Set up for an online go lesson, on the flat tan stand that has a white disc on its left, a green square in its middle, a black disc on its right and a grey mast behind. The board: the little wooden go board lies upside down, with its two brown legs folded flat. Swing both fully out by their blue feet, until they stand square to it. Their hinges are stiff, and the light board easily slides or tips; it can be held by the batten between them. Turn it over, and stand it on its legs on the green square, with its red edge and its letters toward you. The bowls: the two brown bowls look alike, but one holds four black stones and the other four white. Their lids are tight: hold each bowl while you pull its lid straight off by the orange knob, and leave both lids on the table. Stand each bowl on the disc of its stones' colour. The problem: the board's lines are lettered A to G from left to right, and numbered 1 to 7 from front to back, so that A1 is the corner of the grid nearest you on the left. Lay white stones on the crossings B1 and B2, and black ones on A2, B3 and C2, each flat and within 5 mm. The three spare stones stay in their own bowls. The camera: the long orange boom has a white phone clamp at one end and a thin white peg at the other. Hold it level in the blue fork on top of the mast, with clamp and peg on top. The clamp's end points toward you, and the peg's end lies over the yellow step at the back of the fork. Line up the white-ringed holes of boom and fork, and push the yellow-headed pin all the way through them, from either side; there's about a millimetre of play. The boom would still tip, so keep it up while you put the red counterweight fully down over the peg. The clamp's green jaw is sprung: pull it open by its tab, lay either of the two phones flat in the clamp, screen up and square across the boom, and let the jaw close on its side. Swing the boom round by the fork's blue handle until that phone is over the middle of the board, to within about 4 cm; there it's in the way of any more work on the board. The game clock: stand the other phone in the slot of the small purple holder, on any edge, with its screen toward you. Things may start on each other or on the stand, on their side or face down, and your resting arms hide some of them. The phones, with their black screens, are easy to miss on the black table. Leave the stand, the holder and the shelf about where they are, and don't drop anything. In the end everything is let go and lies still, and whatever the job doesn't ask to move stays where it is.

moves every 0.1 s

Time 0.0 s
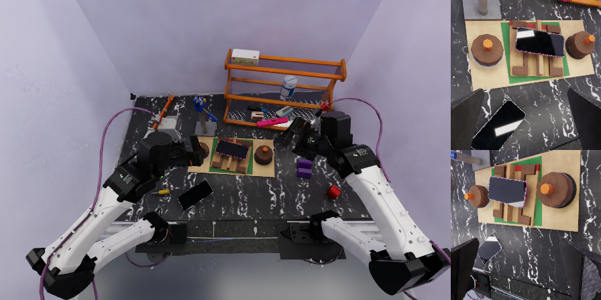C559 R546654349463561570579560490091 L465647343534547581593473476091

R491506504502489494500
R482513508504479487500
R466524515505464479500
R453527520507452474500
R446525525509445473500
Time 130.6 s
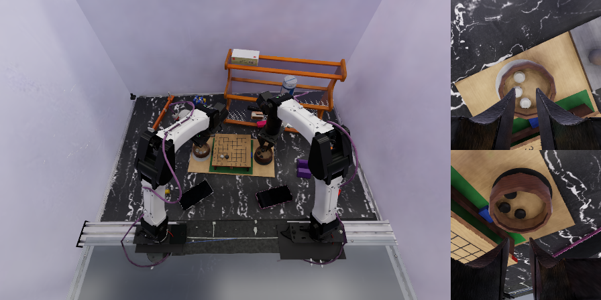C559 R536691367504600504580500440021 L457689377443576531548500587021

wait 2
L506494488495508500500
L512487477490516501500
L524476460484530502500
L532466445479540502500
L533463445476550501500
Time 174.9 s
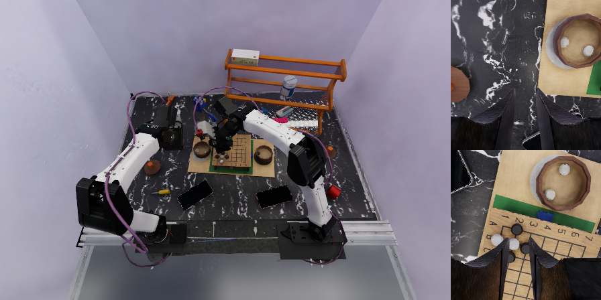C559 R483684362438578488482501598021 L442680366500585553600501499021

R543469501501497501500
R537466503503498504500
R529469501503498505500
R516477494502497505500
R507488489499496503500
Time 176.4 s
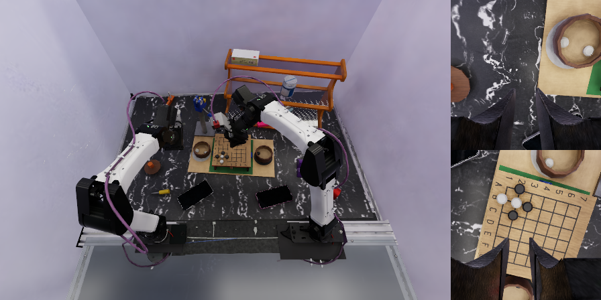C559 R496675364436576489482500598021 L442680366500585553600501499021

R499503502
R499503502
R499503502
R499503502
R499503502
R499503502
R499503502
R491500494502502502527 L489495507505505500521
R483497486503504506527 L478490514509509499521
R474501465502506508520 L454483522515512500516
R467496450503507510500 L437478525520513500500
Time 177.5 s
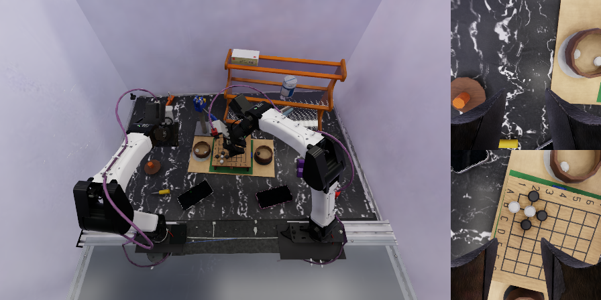C559 R493681355436575487483503598048 L432677372502581559600499497042

R457491443504508514500 L427477524521513501500
R449490444505509516500 L425478522521513501500
R440495453504510519500 L436483520518512501500
R433499460503511520500 L445486519515511501500
R426502468502512521500 L461491517511509500500
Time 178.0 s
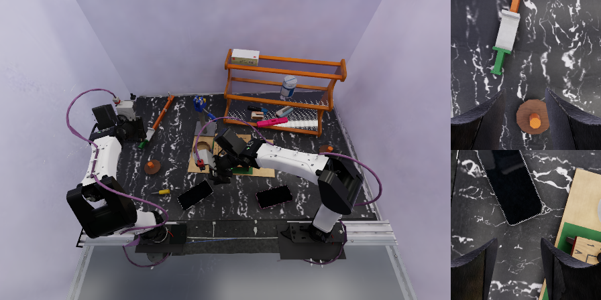C559 R478684330428568487483501599048 L402671378502568573600500497042

R423501472501512522500 L471491514509507500500
R420505475500511522500 L487492509507506500500
R421515476499510520500 L498493506505506501500
R427521494498509516500 L504495505503505500500
R431520511498508515500 L505496504502504500500
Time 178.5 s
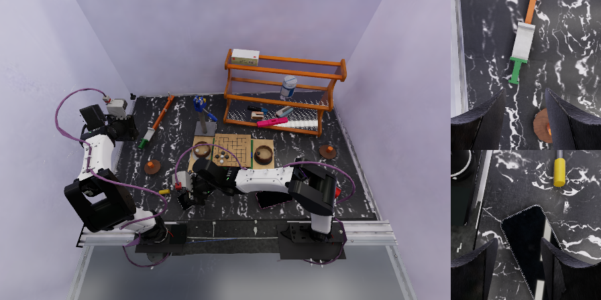C559 R451695313417554487486501599048 L394670380505563578600500494042

R440508532500508514500 L505497504502504500500
R444493542502508515500 L505498503501503500500
R456483541503508514500 L504499502501503500500
R465482538503507512500 L503500502
R477485526502506509500
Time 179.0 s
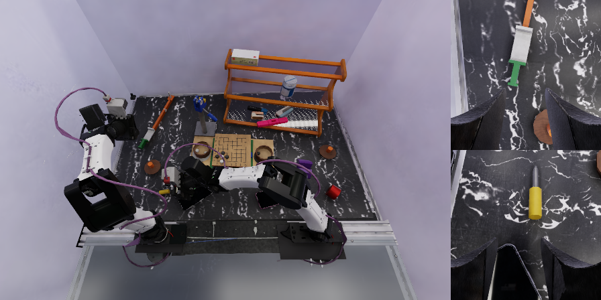C559 R437700322412547491490501600048 L395669381506562578600500492042

R484488518501504507500
R489489512501504506500
R489487512501504506500
R489487512501503506500
R490488512501503505500
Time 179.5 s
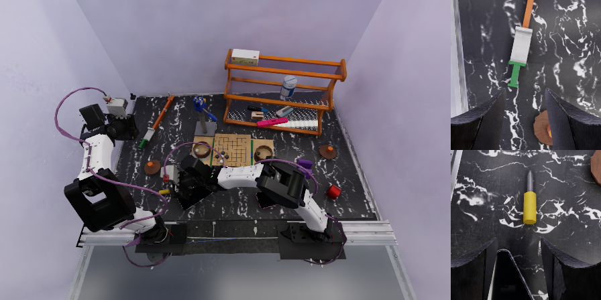C559 R435699324411545492491501600048 L395669381507562578600500491042

R491489511501503505500
R494492509501503503500
R497497505
R499500503
hold
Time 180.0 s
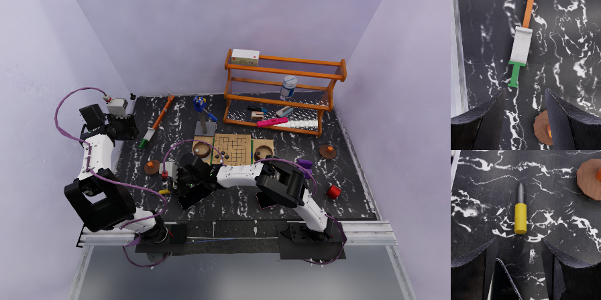C559 R433697326409542494494500600048 L395669381507562578600500491042

R501502500
hold
hold
hold
hold
R491510498
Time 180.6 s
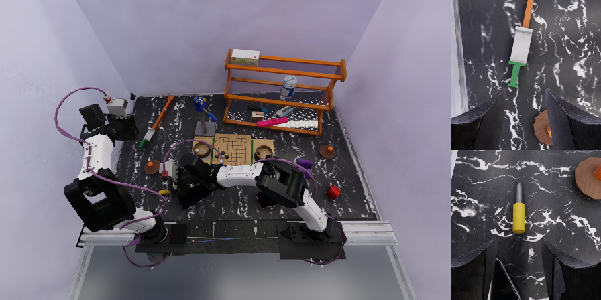C559 R433697327409542495495499600048 L395669381507562578600500491042

R481518498
R475526498
R474530495
R478524490
R479514489
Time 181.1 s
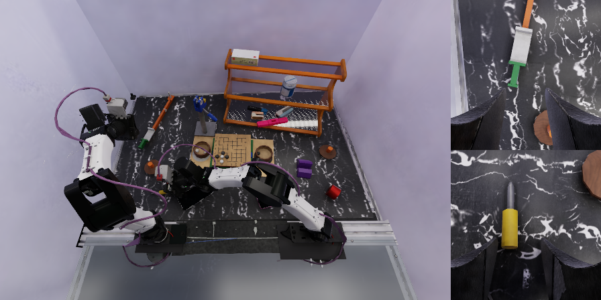C559 R426707328410544496496500600048 L395669381507562578600500491042

R485502490500498503500
R492501492
R496501493
R497500493
R497500493
R498500493
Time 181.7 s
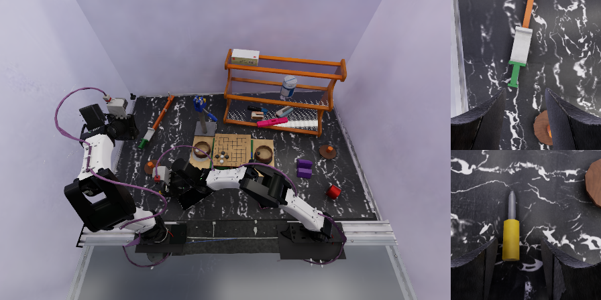C559 R423708328410542496495500600048 L395669381507562578600500491042

R498500493
R498500493
R499500495
R500500497
R500500499500500500460
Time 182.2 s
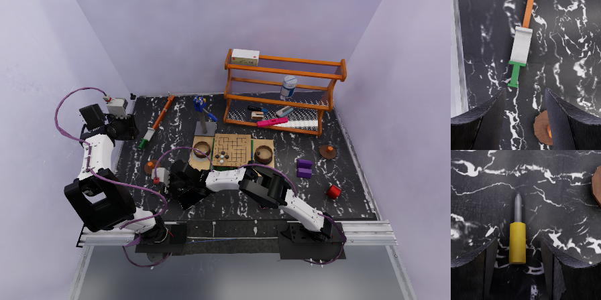C559 R422708326409542495494500600042 L395669381507562578600500491042

R501501500500500500460
R501501500500500500463
R501501500500500500484
R501501500500500500484
R501501500500500500484
R501486500
R501471500
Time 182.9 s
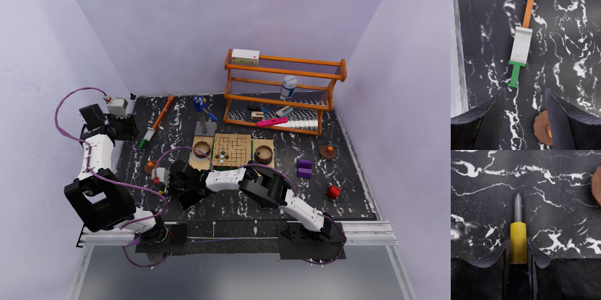C559 R422708326409542495494500600017 L395669381507562578600500491042

R501462500
R501452500
R501452500
R500454500
R499459501501500503490
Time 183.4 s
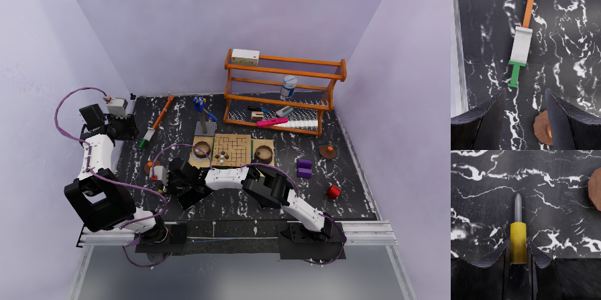C559 R423704326410544495494501600017 L395669381507562578600500491042

R499466501
R499469501
R499468501501500503490
R498469501502500503490
R498474501502500503490
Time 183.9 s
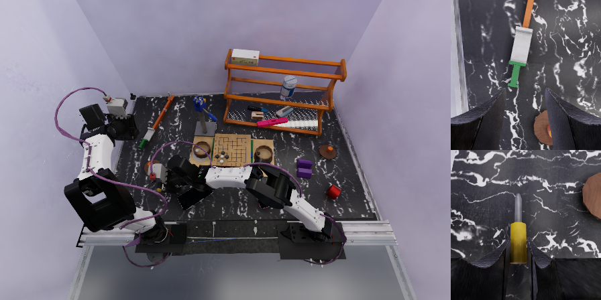C559 R423698326410543495494500600017 L395669381507562578600500491042

R498485501
hold
R502512500
R502514500
R502513500
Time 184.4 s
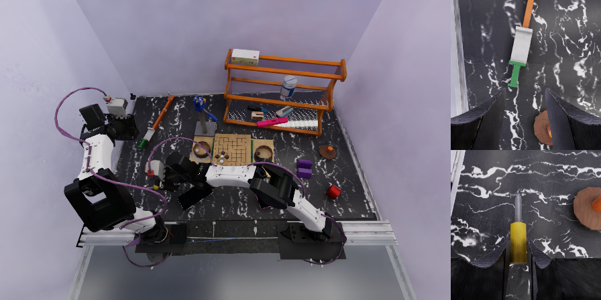C559 R422693326409541495494499600017 L395669381507562578600500491042

R501512500
R501511500
R501511500
R501511500
R501511500
R501511500
R501510500
R501507500
R500502500
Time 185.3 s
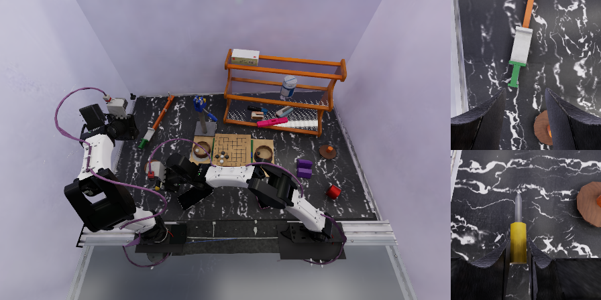C559 R422695326410543495494500600017 L395669381507562578600500491042

hold
hold
R506495503 L500503513503502501500
R512489505500502501490 L501506527507504501500
R521481507 L504519547509507501500
R526466511500504502490 L507529560509510500500
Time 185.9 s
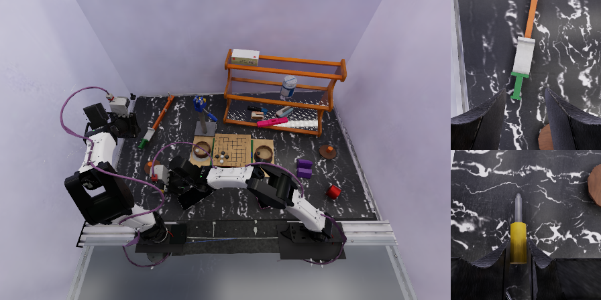C559 R427702324412548494494502600017 L394674388508560580599502489042

R530441516502505506490 L511536565509511499500
R533425520503506508490 L511534566509512499500
R542422525502507507490 L509520563511511499500
R548429527501508505490 L507509561513510500500
R555438533500509503490 L507504552512509500500
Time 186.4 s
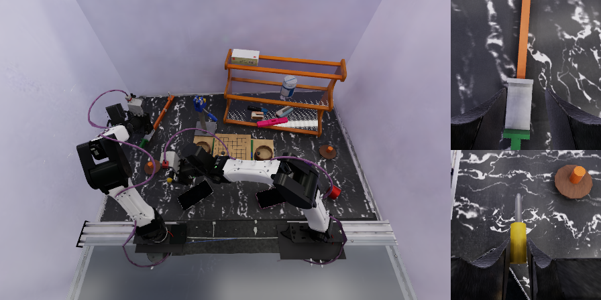C559 R440682331409542502502500600017 L397693408518558579598500478042

R560445537499509501490 L507503544510508499500
R561449543499510501490 L507502534508507499500
R562451547499510501490 L506500528506506499500
R561454549499510501490 L505495519505505499500
R561457548499509501490 L505491514505504499500
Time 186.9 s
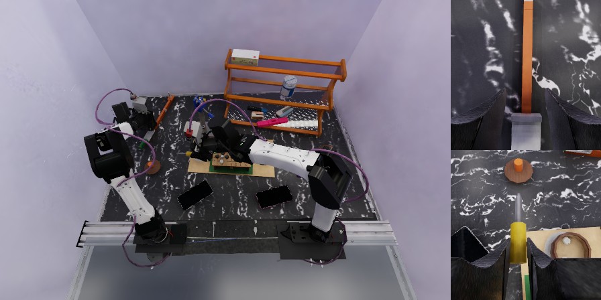C559 R461665351410540517518499598017 L398698416522555580596500474042

R560457548499509501490 L505489510505503499500
R558452548499509503490 L505489509504503500500
R551447552501509505490 L505490508504503500500
R545444555503509507490 L505491507503503499500
R532455554504508506490 L504492506503503499500
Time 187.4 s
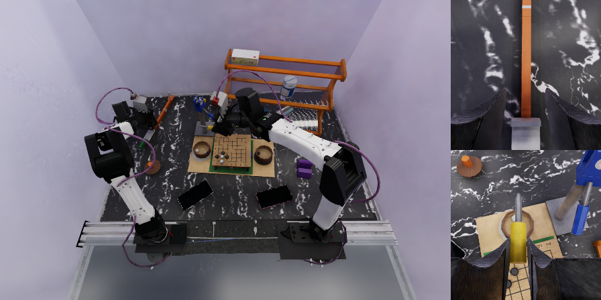C559 R481654375414539532535500594016 L399697418523553581596500472042

R521471552504507505490 L502494505502502499500
R511491546501505503490 L501498502
R506507540499504501490 L501501500
R505505532499503501490 L500503499
R505495526501502502490 L500502499
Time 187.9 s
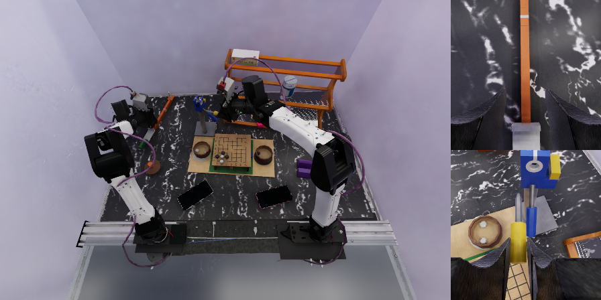C559 R485656391416538539542500591016 L400695419525552582596500471042

R504483517502501504490 L500502499
R503480510503501504490
R502482505502500503490
R501483504502500503490
R502483505502500503490
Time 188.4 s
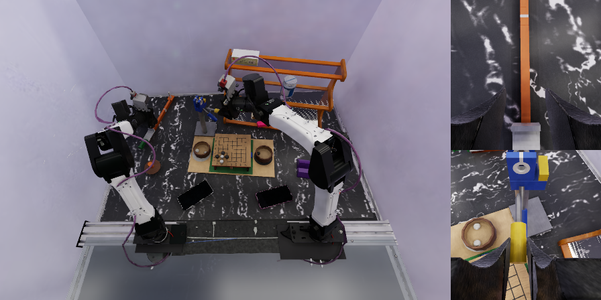C559 R486656393417537541544500590016 L400695419525552582596500471042

R502483505502500503490
R502485503502500503490
R502491502
R502496500
R501497499
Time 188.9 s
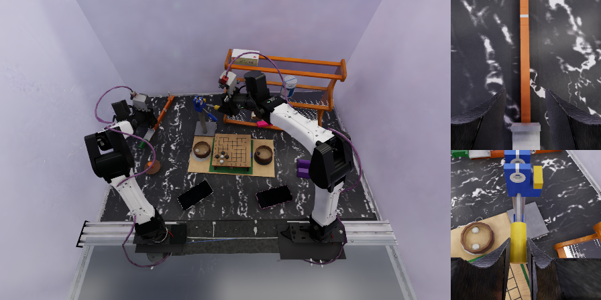C559 R486653394416535541544499590016 L400695419525552582596500471042

R500497499
R500497499
R500497499
R500497499
R500497499
R500497499
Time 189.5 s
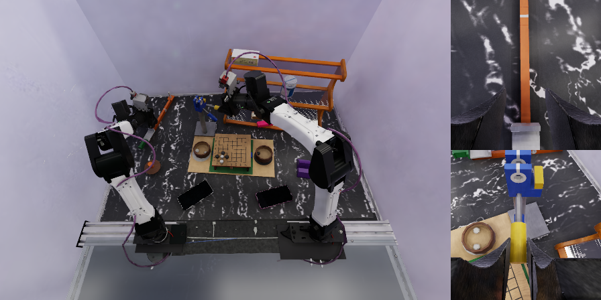C559 R486653394416535541543499590016 L400696419525552582596500471042

R500497499
R500498500
R500497500
R500498500 L500509509501499501500
R500498500 L502517518501498501500
R501498500 L504525524
R501498500 L504527528
L502519525503499501500
L499510523504499501500
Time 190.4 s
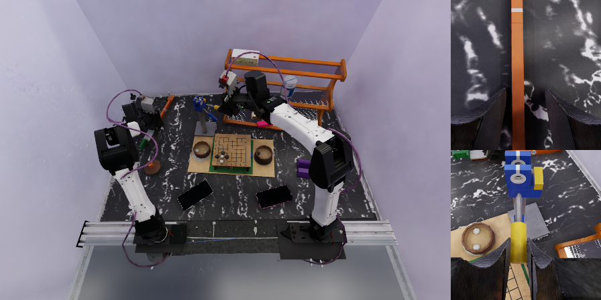C559 R486652394416535541544499590016 L403707425526554580595499470042

L497500517505499501500
L497500510503499501500
L498500505
L498500504
L498500504
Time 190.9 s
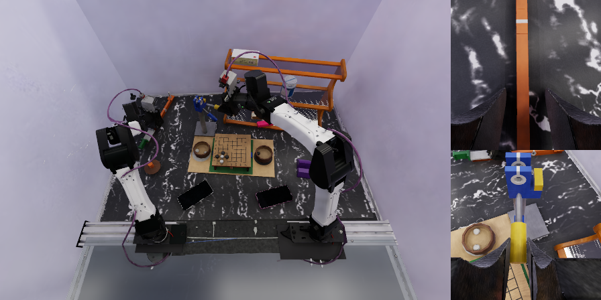C559 R486652394416534541544499590016 L403707427525553581596500470042

L498500504
L498500504
L498500503
R500502500 L499500502
R500502500
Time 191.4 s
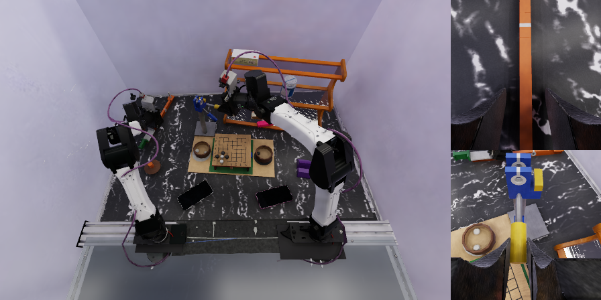C559 R486651394416534541544499590016 L402707428524552582596501471042

R500502500 L500500500500500500460
L500500499500500500460
L500500499500500500470
R500502501 L499500499500500500489
L499500499500500500489
L499500499500500500489
L499485499
L499470498
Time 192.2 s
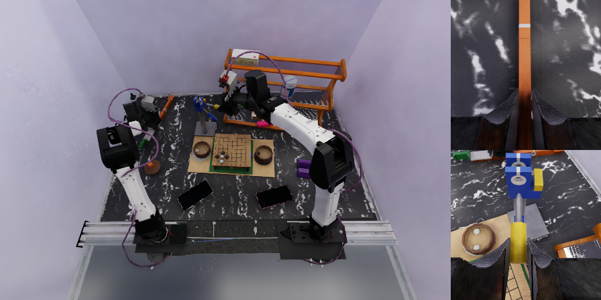C559 R486651394416534541544499590017 L402707428524552582596501471012

L500461498
L500452498
L500455498
L499458500
L499462502504500501490
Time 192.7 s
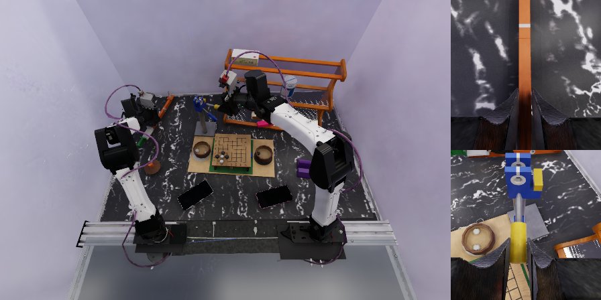C559 R486651394416534541544499590017 L403704427525555580596498472012

L499465503505500501490
L498465503505500502490
L498464505506500502490
L498466505507501502490
L498471505506501502490
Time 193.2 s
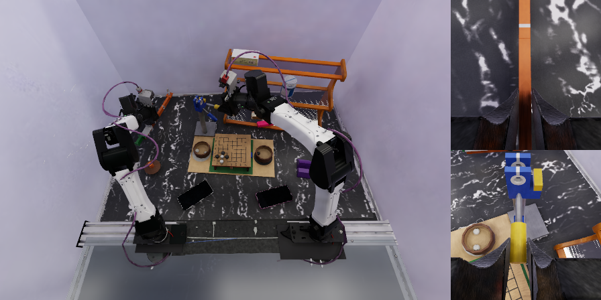C559 R486651394416534541544499590017 L402697428524554581596499472012

L499485503504501501490
L501499501
L502509499
L502510499
L502510499
L502509499
L501509499
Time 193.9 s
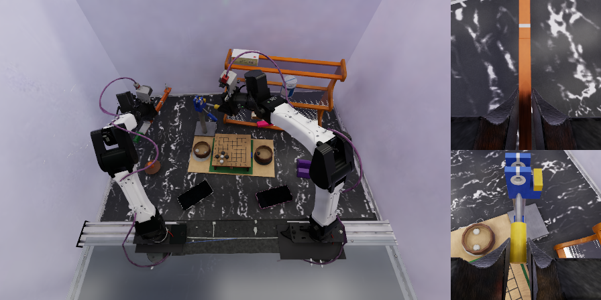C559 R486651394416534541544499590017 L402693429524551583596501472012

L501509499
L501509499
L501509499
L500509499
L500508499
